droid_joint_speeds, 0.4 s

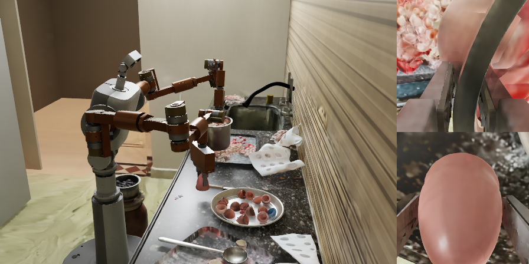R joints 20 42 6 -110 96 89 50, 402 -286 81, 1 -1 -100, 48 -88 1, 49. L joints -30 50 -16 -104 -109 86 -82, 439 191 193, -2 -28 -96, -2 -96 28, 11. Camera 539 -1711 817, -10 93 -34, 99 11 0

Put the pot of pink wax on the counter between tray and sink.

[-0.13, 0.03, -0.07, -0.02, -0.14, -0.13, 0.03, 0.55, 0.13, -0.60, -0.15, -0.22, -0.13, 0.15, 0.35, 1.00]
